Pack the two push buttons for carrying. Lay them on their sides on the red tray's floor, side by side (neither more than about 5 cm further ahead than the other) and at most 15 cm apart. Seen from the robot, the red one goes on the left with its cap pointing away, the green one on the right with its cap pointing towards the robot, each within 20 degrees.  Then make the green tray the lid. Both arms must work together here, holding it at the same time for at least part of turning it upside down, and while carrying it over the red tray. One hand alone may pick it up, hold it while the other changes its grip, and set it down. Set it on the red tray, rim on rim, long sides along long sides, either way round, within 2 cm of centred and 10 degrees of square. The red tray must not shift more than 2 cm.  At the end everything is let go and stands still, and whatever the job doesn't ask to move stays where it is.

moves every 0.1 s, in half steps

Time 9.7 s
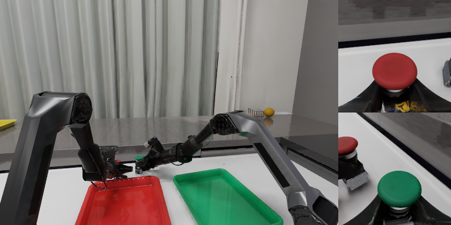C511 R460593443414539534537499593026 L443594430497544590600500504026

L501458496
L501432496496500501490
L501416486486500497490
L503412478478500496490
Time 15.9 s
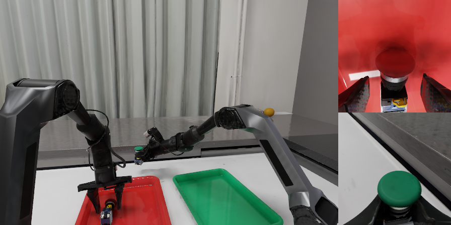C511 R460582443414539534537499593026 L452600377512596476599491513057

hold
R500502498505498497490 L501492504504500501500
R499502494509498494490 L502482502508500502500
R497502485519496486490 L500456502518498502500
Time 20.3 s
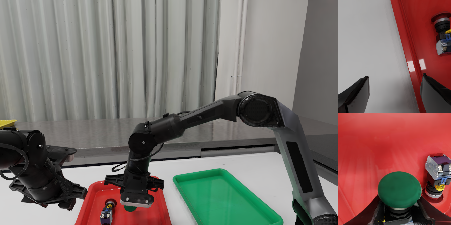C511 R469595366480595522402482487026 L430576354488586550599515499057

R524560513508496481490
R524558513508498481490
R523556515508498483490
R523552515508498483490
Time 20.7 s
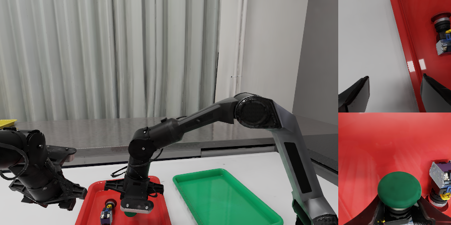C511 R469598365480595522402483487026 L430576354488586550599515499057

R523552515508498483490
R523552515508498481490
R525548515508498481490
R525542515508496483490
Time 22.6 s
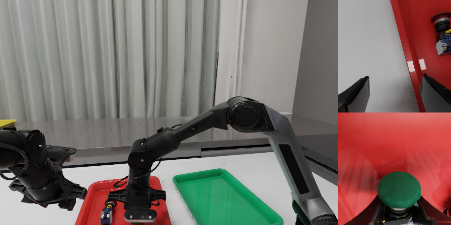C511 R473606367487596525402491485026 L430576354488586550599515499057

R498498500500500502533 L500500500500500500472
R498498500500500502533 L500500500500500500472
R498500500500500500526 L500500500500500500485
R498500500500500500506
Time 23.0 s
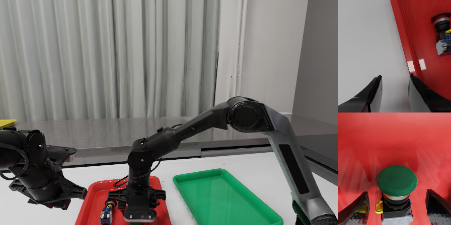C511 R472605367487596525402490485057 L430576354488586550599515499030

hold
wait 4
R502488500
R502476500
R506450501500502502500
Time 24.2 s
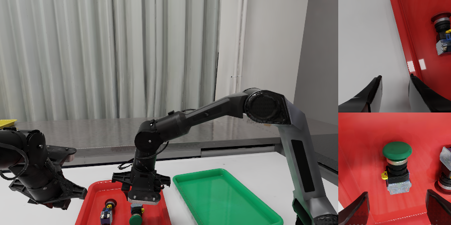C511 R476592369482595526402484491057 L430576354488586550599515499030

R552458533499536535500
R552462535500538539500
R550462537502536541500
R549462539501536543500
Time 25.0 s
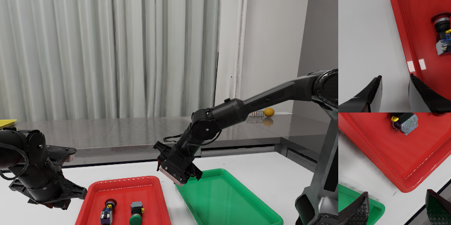C511 R494578381459583539420447528057 L431576354488586550599515499030

R544466536499532545500 L522500504494502491500
R542466533499530547500 L550500506483502482500
R541468531499528547500 L574502507475502472500
R520478521499518535500 L558504504478500477500
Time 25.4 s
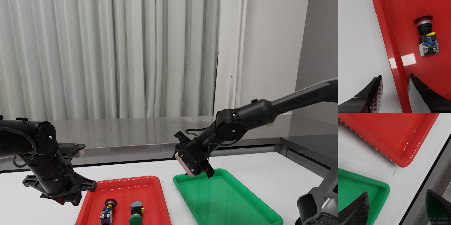C511 R503572387451573548439432541057 L438575356496590544600506496030

R517480518499516533500 L563506501478498477500
R518478520499518533500 L573506501474498476500
R517480518497516532500 L573504501474498478500
R517478518497516532500 L578504498472498478500
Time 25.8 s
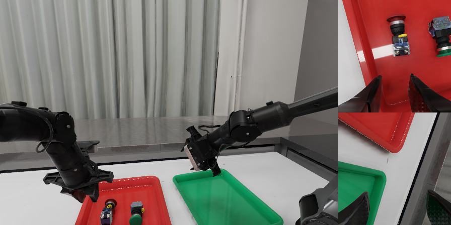C511 R508568391447566554454424547057 L448575359507594534600495496030

R517480516497516534500 L582504497470498477500
R519480516497516536500 L587504495470498477500
R519480516497514534500 L589502492470496479500
R518478514497514534500 L590498490470496479500
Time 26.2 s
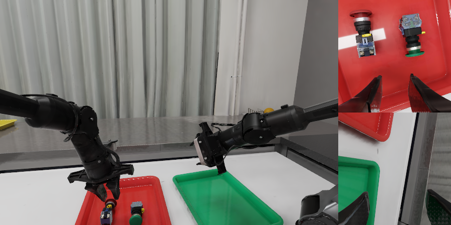C511 R514564394445558560470419551057 L460576361515596522599485497030

R518478514497514534500 L592498488468496479500
R506484509496510528500 L564498485475496485500
R506484509496510528500 L565496483475496485500
R510482510496510530500 L573494480473496484500
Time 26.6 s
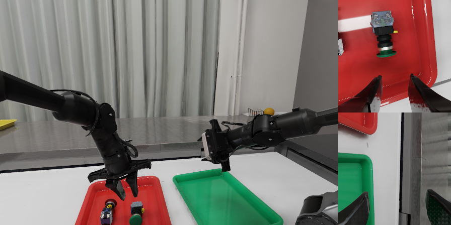C511 R521561397445551566486416553057 L473576363523597510597477502030

R516480513497514534500 L588492481469496481500
R504484509496508528500 L566492479477498485500
R506482509496508530500 L566492477477498485500
R510480512495510532500 L573490474473498484500
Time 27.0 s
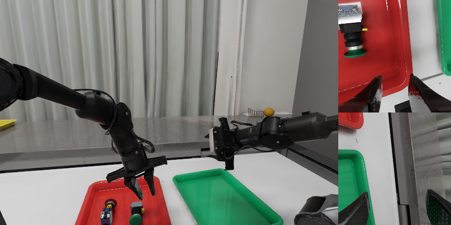C511 R526558400446545571500415553057 L485577364529596501595471506030

R518478514497514536500 L589490475469496481500
R506482509496508530500 L565488473475498485500
R506482509498506530500 L565490471473498484500
R512480511497508532500 L574490470471498484500
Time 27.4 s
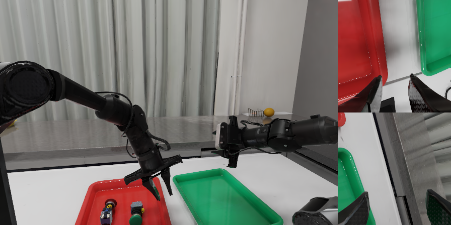C511 R531555402448539576514416553057 L495578365535594493594466510030

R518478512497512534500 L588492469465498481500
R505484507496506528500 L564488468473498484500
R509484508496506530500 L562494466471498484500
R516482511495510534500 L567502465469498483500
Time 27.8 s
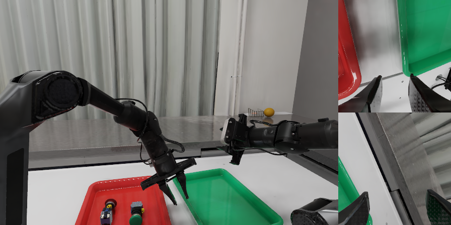C511 R538551404452531582530418549057 L507582365540590482591463518030

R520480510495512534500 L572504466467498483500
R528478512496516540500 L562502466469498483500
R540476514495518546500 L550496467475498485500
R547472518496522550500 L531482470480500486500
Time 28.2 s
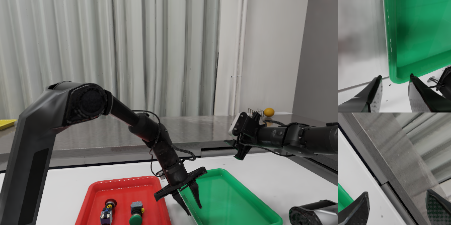C511 R546546406458524588547423544057 L515589364544586473589462525030

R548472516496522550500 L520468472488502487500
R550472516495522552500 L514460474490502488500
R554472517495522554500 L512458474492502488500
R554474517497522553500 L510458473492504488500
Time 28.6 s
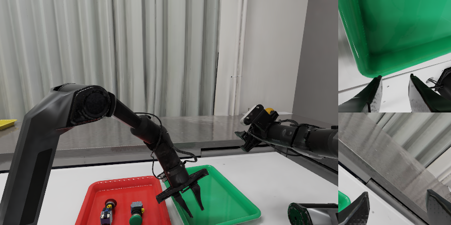C511 R560539409472514595572437530057 L516590364545585472589462526030

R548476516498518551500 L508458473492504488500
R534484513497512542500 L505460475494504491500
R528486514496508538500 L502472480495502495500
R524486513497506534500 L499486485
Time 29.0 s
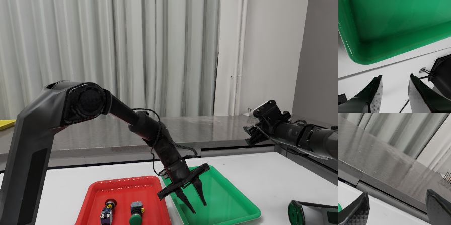C511 R569537410481510598583449522057 L517586362548582470587458526030

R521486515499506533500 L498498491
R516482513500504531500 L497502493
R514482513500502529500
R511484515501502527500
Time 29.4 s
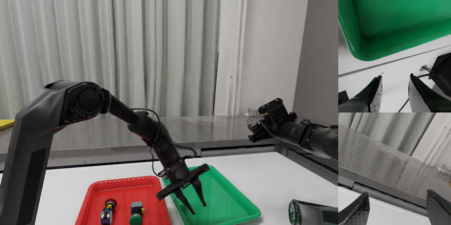C511 R573535410485509598588456517057 L517586361548582469587459526030

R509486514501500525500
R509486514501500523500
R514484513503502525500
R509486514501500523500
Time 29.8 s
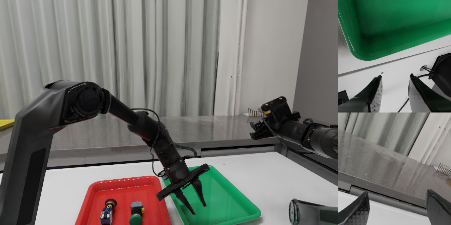C511 R576534410488507599590459514057 L517586361548582469587459526030

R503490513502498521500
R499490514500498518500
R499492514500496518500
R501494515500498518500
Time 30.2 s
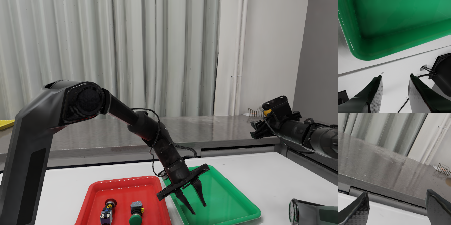C511 R576533410488506599591461514057 L517586361548582469587459526030

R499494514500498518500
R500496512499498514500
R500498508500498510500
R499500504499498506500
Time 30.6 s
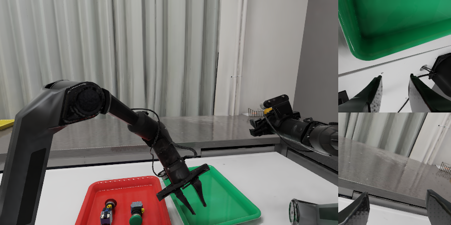C511 R576532412487505599593466514057 L517586361548582469587459526030

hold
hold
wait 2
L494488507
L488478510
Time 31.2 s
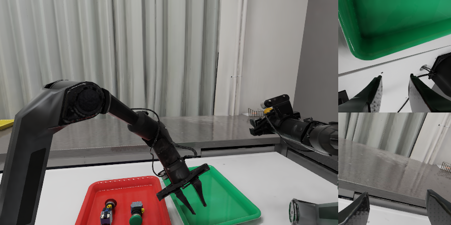C511 R576532412487505599594468514057 L517585361548582469587459526030

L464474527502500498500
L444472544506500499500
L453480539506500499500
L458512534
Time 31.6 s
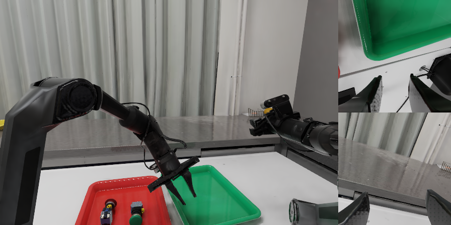C511 R576532412486505599593468515057 L510582366549582471586458528030

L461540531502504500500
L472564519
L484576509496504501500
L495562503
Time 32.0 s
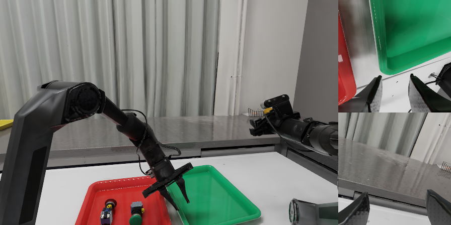C511 R576532412486505599593468515057 L507589368549582470587458525030

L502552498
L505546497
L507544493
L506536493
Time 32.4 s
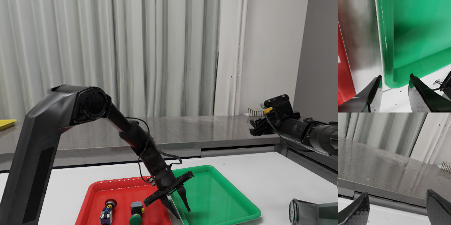C511 R576532412486505599593468515057 L508596368549582470587458526030

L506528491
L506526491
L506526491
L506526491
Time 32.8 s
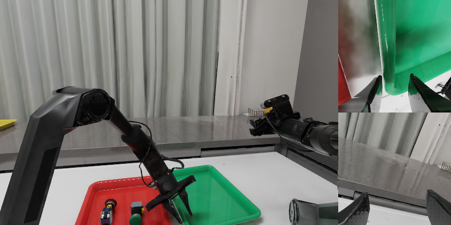C511 R576532412486505599593468515057 L509598367549582470587457526030

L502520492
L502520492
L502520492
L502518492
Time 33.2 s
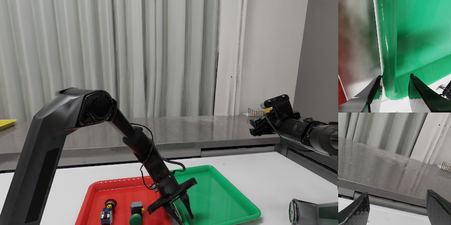C511 R576532412486505599593468515057 L510600367549582470587457526030

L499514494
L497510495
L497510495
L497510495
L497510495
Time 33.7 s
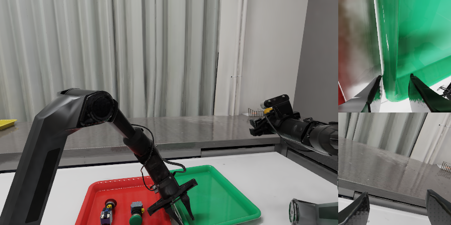C511 R576532412486505599593468515057 L510601366549582470587457526030

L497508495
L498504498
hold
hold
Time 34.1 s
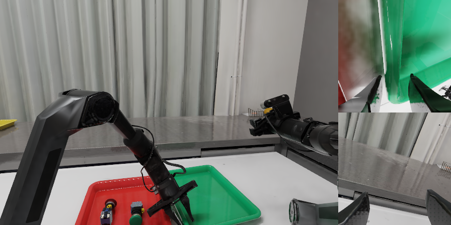C511 R576532412486505599593468515057 L510602366549582469587458526030

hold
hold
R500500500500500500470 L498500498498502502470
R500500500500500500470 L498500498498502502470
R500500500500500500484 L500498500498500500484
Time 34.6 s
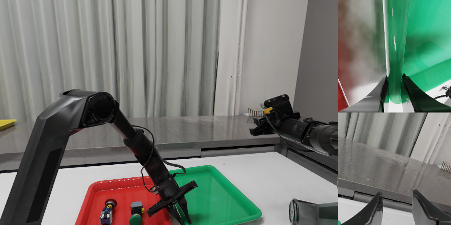C511 R576532412486505599593468515029 L510602366548582469587458526014

L500498500500500500487
L500498500500500500487
L500498500500500500487
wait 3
L500492500
L500484500
L500466500
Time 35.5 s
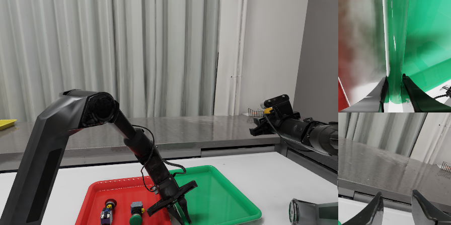C511 R576532412486505599593468515028 L510601366548582468588459526014

L500446502
L500436512514502503490
L499432524526504503490
L499440536542506505490
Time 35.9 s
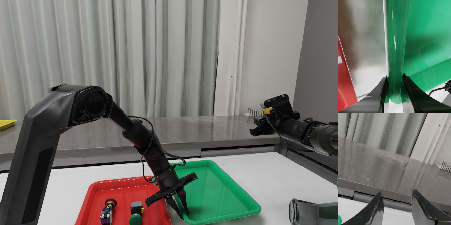C511 R576532412486505599593467515028 L509595365544584469589462524014

L499446545550506506490
L498456551556506507490
L498462559558504508490
L495466562560504506490
